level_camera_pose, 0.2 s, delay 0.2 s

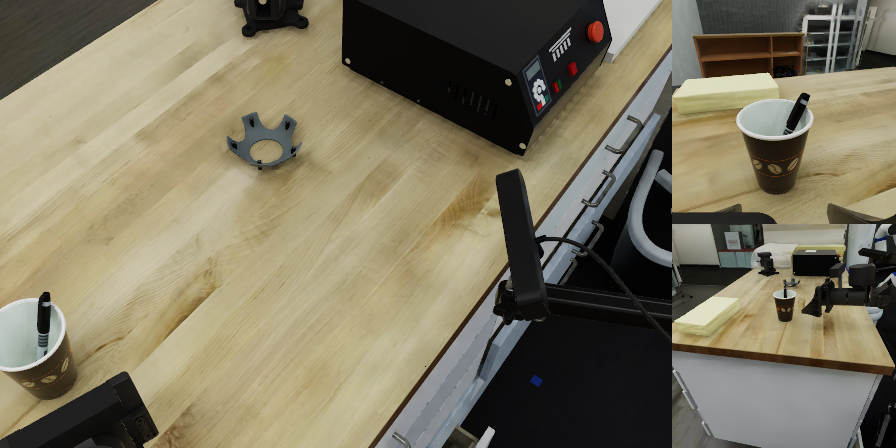R -269 721 307, -56 15 81, 82 0 57, 74. Camera 786, 1 79 62, 100 -1 0
R433680327444515581582500557074

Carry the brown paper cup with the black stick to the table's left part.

R433682327445517582583500556074
